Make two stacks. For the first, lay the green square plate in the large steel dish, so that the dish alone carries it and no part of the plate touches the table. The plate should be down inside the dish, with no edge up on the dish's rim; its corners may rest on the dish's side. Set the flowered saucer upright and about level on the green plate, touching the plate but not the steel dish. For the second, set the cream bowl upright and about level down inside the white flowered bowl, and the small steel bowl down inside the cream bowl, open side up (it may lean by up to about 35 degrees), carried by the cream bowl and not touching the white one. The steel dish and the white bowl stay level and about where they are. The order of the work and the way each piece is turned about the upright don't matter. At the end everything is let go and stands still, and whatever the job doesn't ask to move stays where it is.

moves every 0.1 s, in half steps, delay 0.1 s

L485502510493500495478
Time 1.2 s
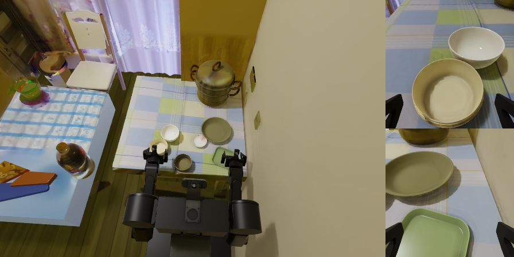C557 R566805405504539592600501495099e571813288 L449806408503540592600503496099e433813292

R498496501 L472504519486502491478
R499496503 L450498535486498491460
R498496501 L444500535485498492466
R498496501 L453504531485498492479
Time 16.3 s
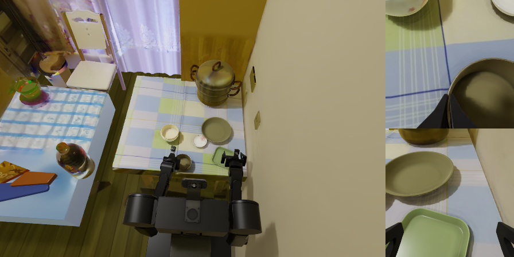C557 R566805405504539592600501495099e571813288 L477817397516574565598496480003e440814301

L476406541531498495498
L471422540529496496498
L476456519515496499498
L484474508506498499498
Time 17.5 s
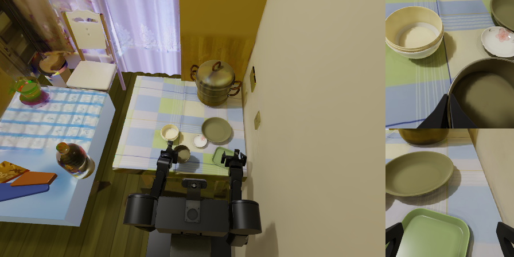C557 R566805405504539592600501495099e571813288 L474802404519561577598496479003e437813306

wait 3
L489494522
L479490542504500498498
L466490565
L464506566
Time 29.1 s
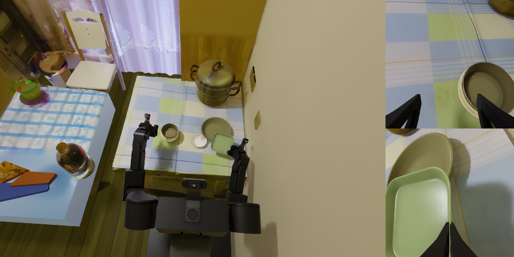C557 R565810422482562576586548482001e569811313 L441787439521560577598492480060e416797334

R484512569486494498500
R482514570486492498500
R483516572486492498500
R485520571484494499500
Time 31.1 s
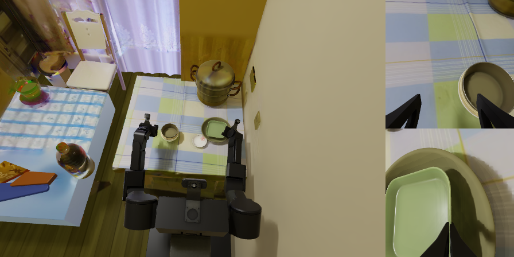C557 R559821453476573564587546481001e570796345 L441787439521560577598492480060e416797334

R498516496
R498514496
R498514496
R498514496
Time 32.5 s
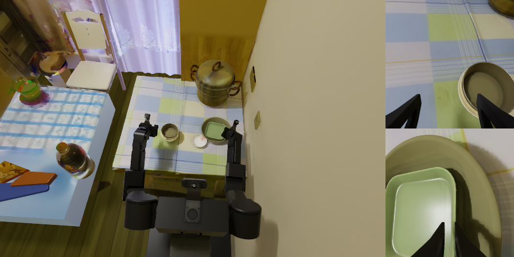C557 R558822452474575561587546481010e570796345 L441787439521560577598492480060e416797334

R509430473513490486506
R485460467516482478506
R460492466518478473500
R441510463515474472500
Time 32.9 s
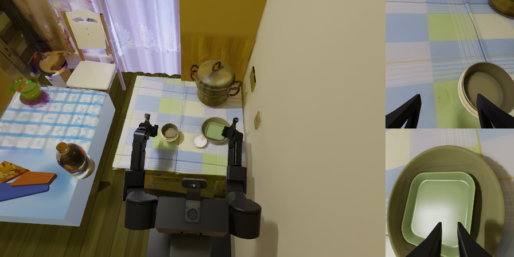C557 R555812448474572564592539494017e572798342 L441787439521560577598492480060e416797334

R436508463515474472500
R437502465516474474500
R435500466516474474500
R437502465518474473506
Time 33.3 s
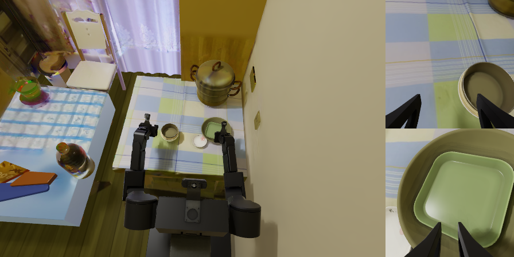C557 R540815441475570567597519517017e571802336 L441787439521560577598492480060e416797334

R434502464516474474506
R439504464516474474505
R438504467516474474500
R441506465516474474500
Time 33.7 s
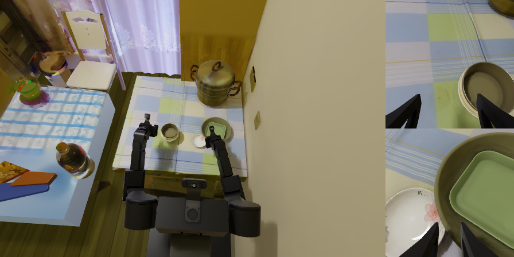C557 R526816435474567569593499537024e571803333 L441787439521560577598492480060e416797334

R442506467516474474500
R470504477510486484500
R474502480509488486500
R472500481510486484500
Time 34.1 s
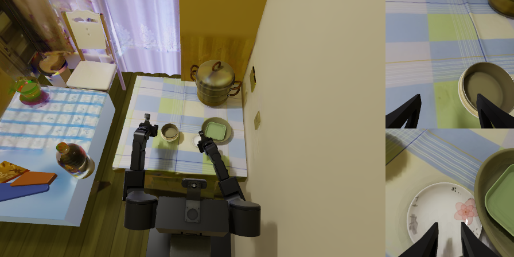C557 R517817431472565571587485547024e571804332 L441787439521560577598492480060e416797334

R466502477510484484500
R483500484508492489500
R488500486505494493500
R489500488507494492500
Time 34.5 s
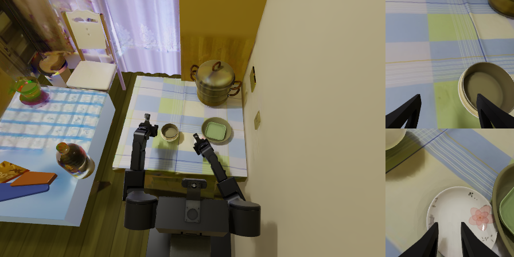C557 R511817429471564571581476554024e571804333 L441787439521560577598492480060e416797334

R487500489506494490500
R489502488504494491500
R490500489505494493500
R493498490505494493500
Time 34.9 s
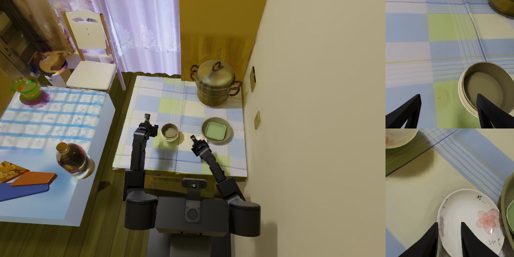C557 R508818427471563572577471557024e571804333 L441787439521560577598492480060e416797334

R493498490505494493500
R496496493504496495500
R502496495
R505494497
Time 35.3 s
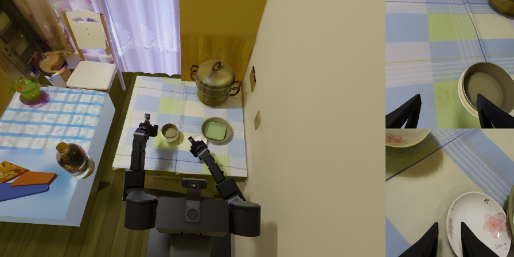C557 R506819426470563572574468559024e570803333 L441787439521560577598492480060e416797334

R506496499
R505496497
R507496496
R505498497
R504500498
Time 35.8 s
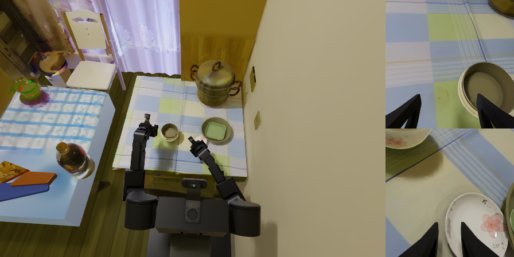C557 R506818426470562572574467559024e571803333 L441787439521560577598492480060e416797334

hold
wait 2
R501506502495504496500
R502510504492506493500
R494512510486506491500
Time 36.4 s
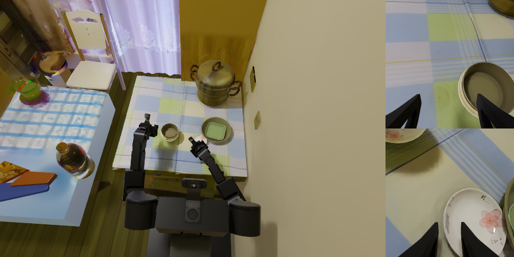C557 R508819425473564572574466558024e571803333 L441787439521560577598492480060e416797334

R494516514482508487500
R486514521485506488500
R481510519486506491500
R490520516487504493500
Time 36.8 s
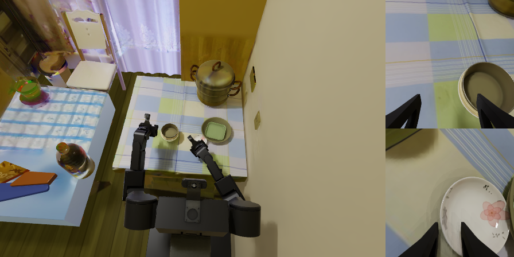C557 R509823426484574565574465558024e568802336 L441787439521560577598492480060e416797334

R492524515491502496500
R496520513
R489512510
R489512510
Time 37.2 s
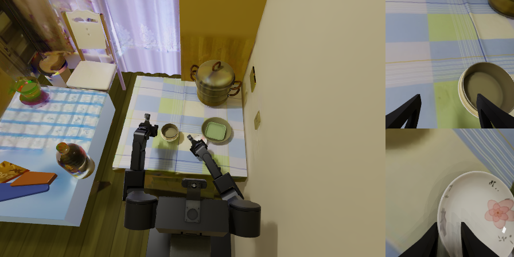C557 R510827428488578562574466558024e567801338 L441787439521560577598492480060e416797334

R493516508
R494516505497500499477
R495516503497502499477
R492506502497502499489e497494511
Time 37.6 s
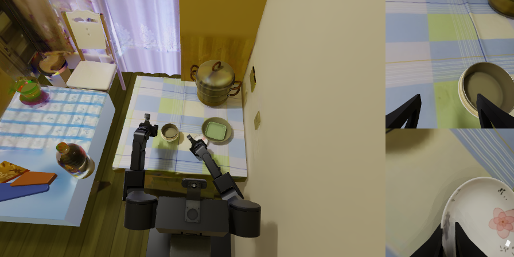C557 R510826429487576564574465558009e567801339 L441787439521560577598492480060e416797334

R489518497493500499494e496494509
R494520496493498499494
R493520495494500501495
R481518489494500501495
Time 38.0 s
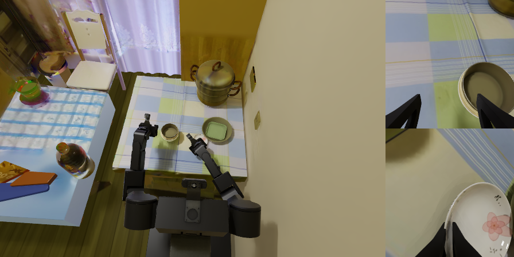C557 R509824430487575565574464556006e566800340 L441787439521560577598492480060e416797334

R469514482494500501495
R473498482496500500495
R473482482498498501495
R477466487512498501496
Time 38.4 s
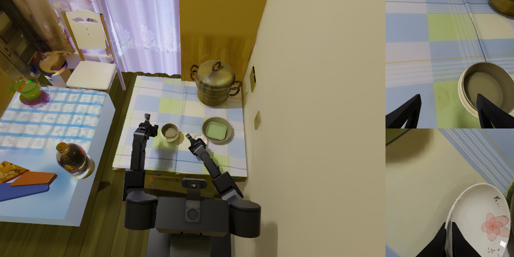C557 R508823429489576564575464556004e566800340 L441787439521560577598492480060e416797334

R480458492522500500500
R480454497528498501500
R485454501529498503500
R487468497521500502497
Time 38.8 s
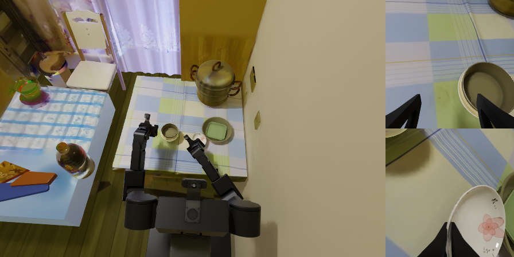C557 R505815428490563577574454548003e566802337 L441787439521560577598492480060e416797334

R491478496516500501497e508500498
R495488498509500500497e508496503
R499490503
R500490504
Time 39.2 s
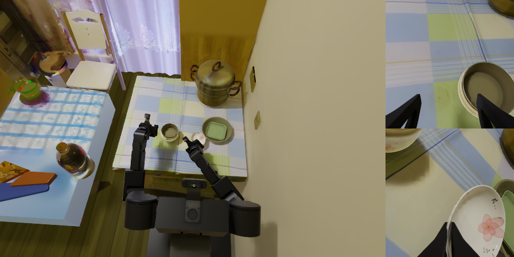C557 R504814427490559580574450545003e566802336 L441787439521560577598492480060e416797334

R498490505
R498490505
R498490505
R499494503
R499494503
R497494504
R499494503
R499496503
R499496503
R499496503
R499496503
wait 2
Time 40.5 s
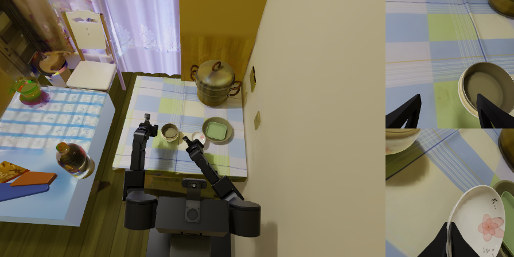C557 R504813427490558581574450545003e566802337 L441787439521560577598492480060e416797334

hold
R519498515495502496498
R539494532491506491498
R557494549487510489498
R572506557485512488498
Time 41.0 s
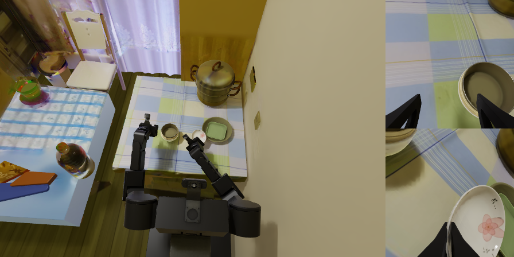C557 R506810430492560580573448546003e567800340 L441787439521560577598492480060e416797334

R575516554484512486498
R573522550482512487498
R571522551482512487498
R577522553482514487498
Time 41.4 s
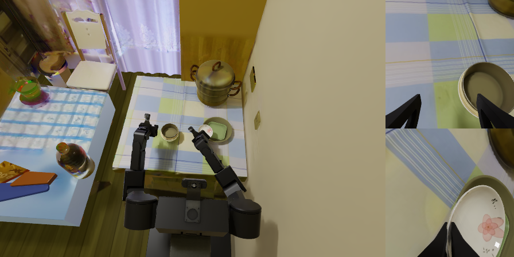C557 R519810442504568574570446546003e570793349 L441787439521560577598492480060e416797334

R555520532487510493498
R554526531489510492498
R551536530486510489498
R558534538484510490498
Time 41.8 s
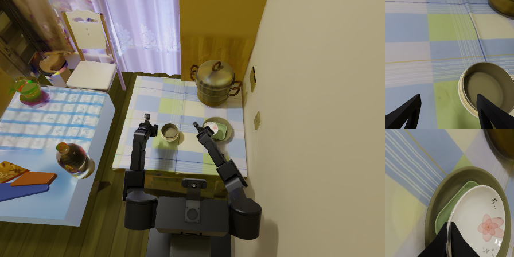C557 R526812448511571570569444546003e571789353 L441787439521560577598492480060e416797334

R542522525488508495498
R529532512492506497498
R521542505493504499498
R519546502492504497498
